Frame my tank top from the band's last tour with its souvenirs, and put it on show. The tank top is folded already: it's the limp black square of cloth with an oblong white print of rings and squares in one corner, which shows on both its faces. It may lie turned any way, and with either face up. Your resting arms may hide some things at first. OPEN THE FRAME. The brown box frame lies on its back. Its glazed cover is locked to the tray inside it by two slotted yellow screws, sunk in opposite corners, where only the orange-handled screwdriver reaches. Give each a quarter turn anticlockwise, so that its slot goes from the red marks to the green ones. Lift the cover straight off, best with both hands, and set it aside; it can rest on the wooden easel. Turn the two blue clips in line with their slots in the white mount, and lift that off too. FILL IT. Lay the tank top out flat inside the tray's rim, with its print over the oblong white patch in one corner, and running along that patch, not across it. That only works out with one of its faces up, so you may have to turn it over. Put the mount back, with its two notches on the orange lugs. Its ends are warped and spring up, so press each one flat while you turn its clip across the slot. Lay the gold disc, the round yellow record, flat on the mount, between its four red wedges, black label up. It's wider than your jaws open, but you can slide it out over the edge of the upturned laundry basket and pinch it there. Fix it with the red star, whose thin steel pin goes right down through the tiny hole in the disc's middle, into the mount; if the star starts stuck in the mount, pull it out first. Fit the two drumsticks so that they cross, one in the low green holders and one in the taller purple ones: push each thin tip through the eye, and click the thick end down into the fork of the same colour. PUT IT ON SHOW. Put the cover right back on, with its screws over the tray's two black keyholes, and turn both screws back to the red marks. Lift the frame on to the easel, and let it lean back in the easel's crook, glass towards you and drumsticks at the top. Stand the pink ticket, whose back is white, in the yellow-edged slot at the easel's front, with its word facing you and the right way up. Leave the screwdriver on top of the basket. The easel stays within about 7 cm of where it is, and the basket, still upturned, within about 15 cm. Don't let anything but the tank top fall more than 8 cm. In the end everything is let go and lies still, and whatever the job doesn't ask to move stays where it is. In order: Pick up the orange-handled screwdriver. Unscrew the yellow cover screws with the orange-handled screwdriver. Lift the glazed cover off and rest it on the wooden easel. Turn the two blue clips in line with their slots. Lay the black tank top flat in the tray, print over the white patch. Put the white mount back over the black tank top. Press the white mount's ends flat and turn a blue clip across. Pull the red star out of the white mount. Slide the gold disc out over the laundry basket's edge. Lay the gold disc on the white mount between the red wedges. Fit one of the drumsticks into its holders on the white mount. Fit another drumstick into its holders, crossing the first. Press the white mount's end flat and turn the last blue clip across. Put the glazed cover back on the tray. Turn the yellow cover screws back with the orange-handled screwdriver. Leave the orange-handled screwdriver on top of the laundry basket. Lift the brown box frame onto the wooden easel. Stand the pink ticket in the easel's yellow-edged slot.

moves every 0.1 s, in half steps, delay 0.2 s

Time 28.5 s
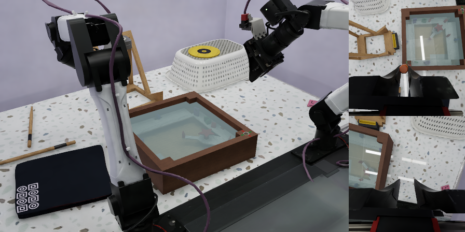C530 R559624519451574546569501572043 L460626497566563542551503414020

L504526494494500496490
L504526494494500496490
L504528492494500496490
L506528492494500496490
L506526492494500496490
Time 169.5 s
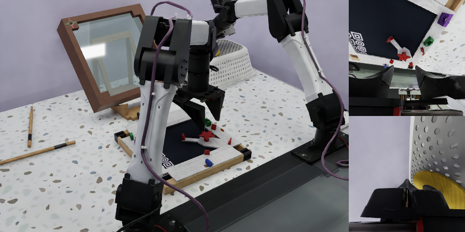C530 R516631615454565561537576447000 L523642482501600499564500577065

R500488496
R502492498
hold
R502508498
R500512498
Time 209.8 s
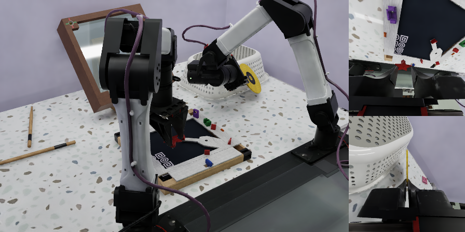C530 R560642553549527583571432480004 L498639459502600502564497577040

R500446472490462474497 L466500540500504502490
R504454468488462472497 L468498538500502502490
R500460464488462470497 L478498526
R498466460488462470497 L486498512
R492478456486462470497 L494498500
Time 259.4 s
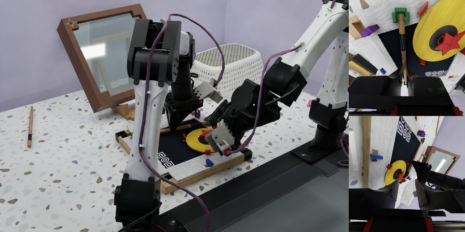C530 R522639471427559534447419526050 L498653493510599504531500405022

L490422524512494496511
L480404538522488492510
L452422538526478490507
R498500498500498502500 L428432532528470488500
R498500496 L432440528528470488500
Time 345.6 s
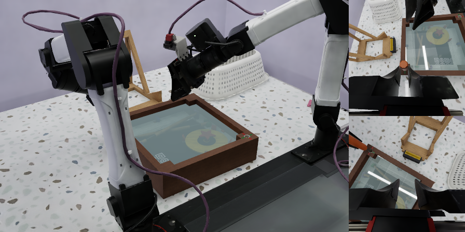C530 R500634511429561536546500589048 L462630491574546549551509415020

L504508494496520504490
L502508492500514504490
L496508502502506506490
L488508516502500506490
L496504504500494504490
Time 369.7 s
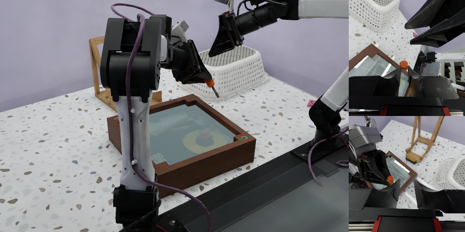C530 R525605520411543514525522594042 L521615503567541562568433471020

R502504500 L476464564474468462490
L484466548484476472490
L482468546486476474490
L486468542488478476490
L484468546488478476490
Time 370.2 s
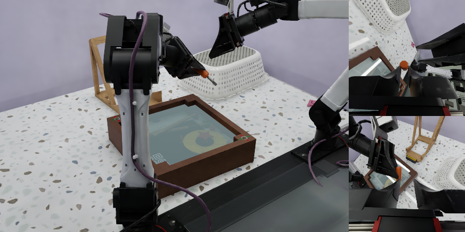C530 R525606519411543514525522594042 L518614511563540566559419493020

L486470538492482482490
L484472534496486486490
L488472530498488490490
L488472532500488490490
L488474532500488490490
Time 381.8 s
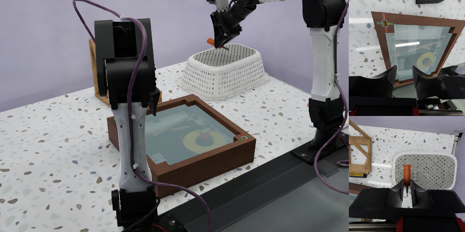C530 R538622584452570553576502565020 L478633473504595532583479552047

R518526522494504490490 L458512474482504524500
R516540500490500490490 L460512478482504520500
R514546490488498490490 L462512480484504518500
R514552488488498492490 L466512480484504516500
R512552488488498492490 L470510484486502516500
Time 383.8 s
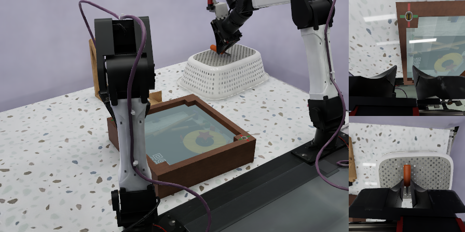C530 R541632592459574554579499562020 L470637466489598516586501550047

R502504492
hold
hold
hold
hold
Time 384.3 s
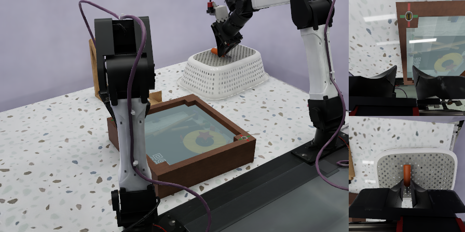C530 R542634590460576551578499562020 L470637466489598516586501550047

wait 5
R500498502500502500523
R500498502500502500523
R500496502500502500521
hold
hold
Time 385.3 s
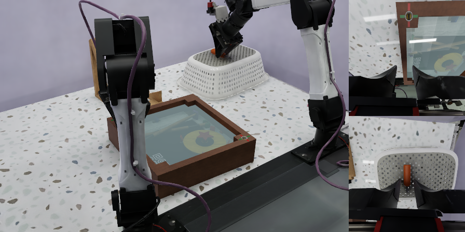C530 R542634590460576551578500562042 L470637466489598516586501550048

hold
hold
R504502494498500498500
R508508486494500496500
R514476478494502498500
R518444472494504500500
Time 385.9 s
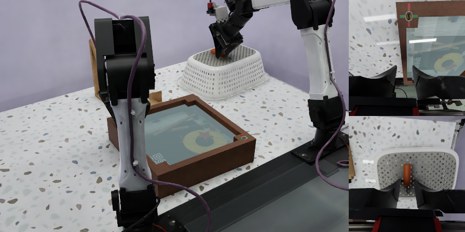C530 R542634590460577550578500562042 L470637466489598516586501550048

R512432448492506502506
R506428426488508504506
R498432428492508504505
R490456416490506502500
R482484404484504500500
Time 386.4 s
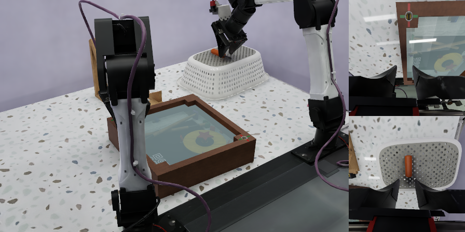C530 R545628582462581546580504559047 L470637466489598516586501550048

R480506392478504496500
R486514386476506494500
R488514388478508492500
R490510390480508492500
R490508390482508492500
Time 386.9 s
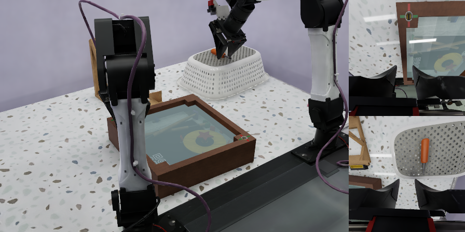C530 R541628566464586536581510558048 L470636466489598516586501550048

R490508392484508492500
R492510392484510490500
R494512392486510488500
R494514394486510486500
R498514394486512486500
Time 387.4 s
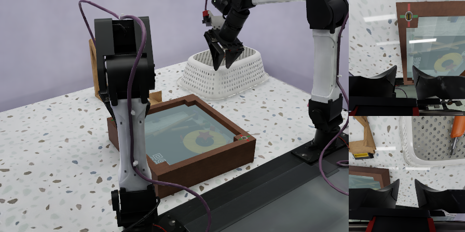C530 R536630547468591528583512554048 L470636466489598516586501550048

R500514396488512484500
R502514396490512484500
R502514396492512484500
R502514396494512484500
R504514398494512482500
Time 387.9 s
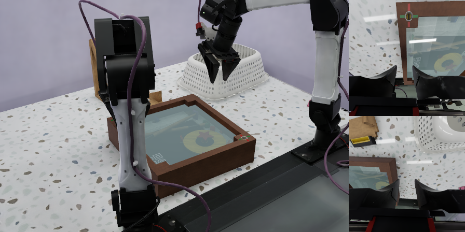C530 R533633530475594521585511551048 L470636466489598516586501550048

R506512406496512482500
R512510430498512484500
R514510442500508486500
R514512452502504486500
R514512452502500486500
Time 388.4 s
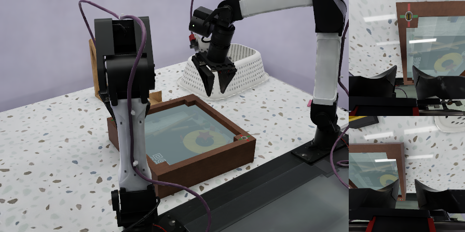C530 R529635513482597518587507549048 L470636466489598516586501550048

R512514456502498488500
R514514464502500488500
R516514472502500488500
R518516474502500486500
R518516474502498486500
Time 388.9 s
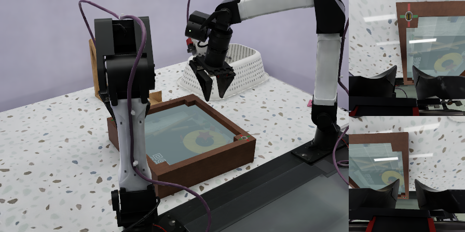C530 R527635506483597518587506549048 L470636466489598516586501550048

R516516474502498486500
R516518474502498486500
R516518482502498488500
R516516488502498488500
R518514494502500488500
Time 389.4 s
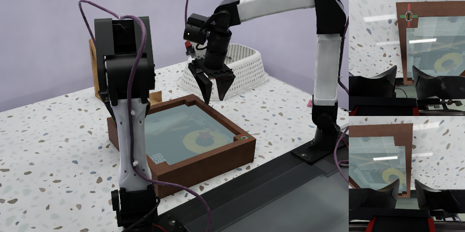C530 R527635502484597517586505550048 L470636466489598516586501550048

R518514494502500488500
R518514494502500488500
R518514494502500490500
R516512496502500490500
R512510496502500492500
R510508498
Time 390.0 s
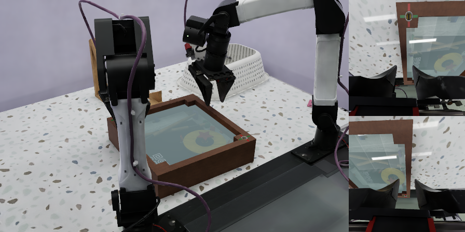C530 R528636501487598517587503550048 L470636466489598516586501550048

R506506498
R504502500
hold
hold
hold
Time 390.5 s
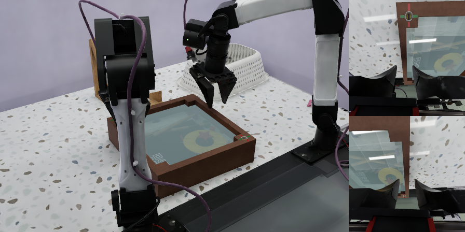C530 R529637501490598518587500550048 L470636466489598516586501550048

R492520500500498504500 L496524504502500500500
R486542502502498506500 L494544508506500500500
R490554500500498506500 L496556504504500500500
R488550502500498506500 L496552506502500500500
R480528504502498508500 L494530516
R476512504502498510500 L494516518506500500500
R476502504502498510500 L494512516
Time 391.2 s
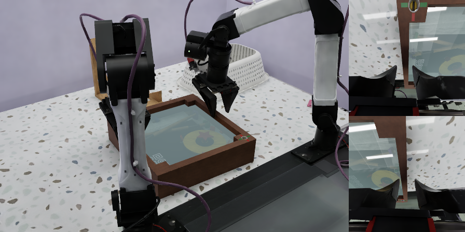C530 R532646500493598517587497550048 L470644464489598514586502551048

R480500504502498508500 L496512512
R484500502500498506460 L496510510502502500460
R486498502500498506460 L498510508502502500460
R488500502500498506464 L498510506500502500464
R494498504502500502483 L494510502498500502483
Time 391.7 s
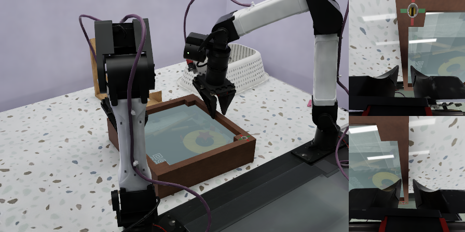C530 R530646500491598518587499550027 L470644465490598516586500551027

R494498504502500502483 L496510502498500502483
R494498504502500502482 L496510504498500502483
R494498504 L496510502
R494500504 L496510502
R494498504 L496510502
R494500504 L496510502
R498500504 L496510500
R502500504502500500490 L496510496496500502490
R502488502 L496498496
R502478502 L496488496498500504490
R502468502504500502490 L498478494
R502456500506500502490 L498468494500500506490
R500446500506500504490 L498456496504500506490
R498436500508500506490 L498446498506500506490
R498440500506500508490 L496446500506498506490
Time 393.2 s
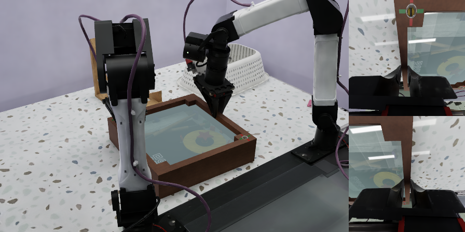C530 R530645500491598518586499551018 L470644465491598517586499550018

R498446500504500508490 L496448498506498506490
R498450500504500508490 L496450498506498506490
R498452500504500508490 L496452498506498506490
R498452500504500508490 L496452498506498506490
R498452500502500508490 L496452498506500506490
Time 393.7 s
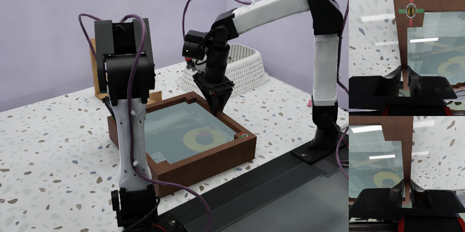C530 R530644500491598519586498551018 L470644465491598517586499550018

R498456500502500508490 L496456498506500506490
R500468500502500506490 L498468498504500504490
R504484498 L502486498
R504498496 L502502496
R502504496 L500508496
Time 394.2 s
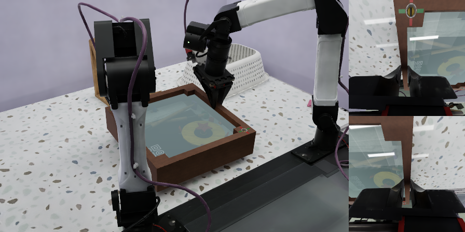C530 R529638501488597522586499551018 L470637466488597520586500550018

R500504496 L500508498
R500504498 L500508498
R500504498 L500508498
R500504498 L500508498
R500504498 L500508498
R500504498 L502508500
L500506500
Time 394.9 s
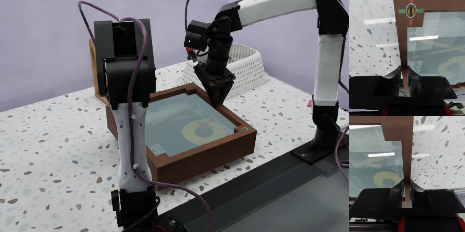C530 R530638500488597522586499551018 L470637465488597520586500550018

L500508500
R508476494506500502490 L502478488502498506490
R516450492514500504490 L504450476506496512490
R514422498518496510490 L502422478512494516490
R508398504524492516490 L498394486520494522490
R490388534528488518490 L486380514524490526490
R478388562530486520490 L476382536526490526490
R468394584528486518490 L470392556524488524490
R462400596528484518490 L468400572526486524490
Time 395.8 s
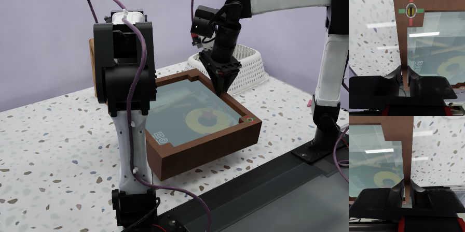C530 R531623501481594529585500552018 L472622465482594527585501552018

R456400606532486520490 L466406586528488524490
R444404610534486524490 L462408592532486526490
R430408610540486530490 L454408592538486532490
R422406610546486536490 L450406596546484534490
R416408608550488540490 L446408594552486538490
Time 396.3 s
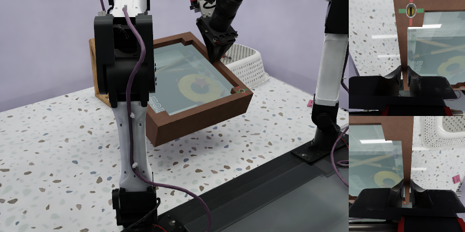C530 R527607517471587540583501556018 L469606478474588540584500555018

R412406606554490544490 L444408598556486540490
R412406602558490548490 L442408598562488542490
R412402600560492550490 L442404600564490544490
R414408596562494552490 L442408600566492546490
R416404592562494554490 L444406596568494546490
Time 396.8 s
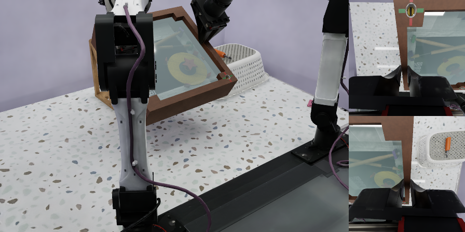C530 R518598534457571556580501560018 L463597492458572556581501559018

R416402590562494556490 L440408592568494544490
R414398590564494558490 L438406592568494544490
R412404590560494556490 L434410590566496540490
R412408588558494554490 L434414588562496538490
R414414584554494550490 L436420586558496534490
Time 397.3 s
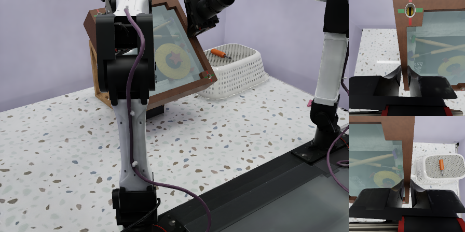C530 R510599547448551568579500561018 L456598505448551568580502560018

R414426580548496546490 L436430580552496532490
R422436568542494540490 L444440570544496528490
R434446554536496534490 L452448556538496522490
R448444544532498532490 L462448544532496520490
R454442538530498530490 L466446534530496518490
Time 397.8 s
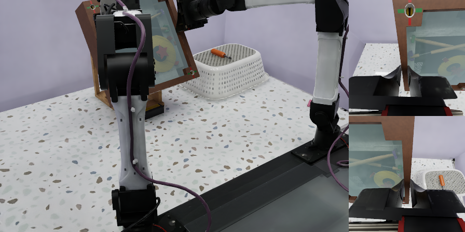C530 R502600559443536574579499561018 L448599516443535574580502560018

R458442534528498528490 L470446530528496518490
R460446532526498526490 L470448528526496516490
R462448530526498526490 L472452526524496516490
R464448530526498526490 L472452526524496516490
R464448530526498526490 L470452524524496516490
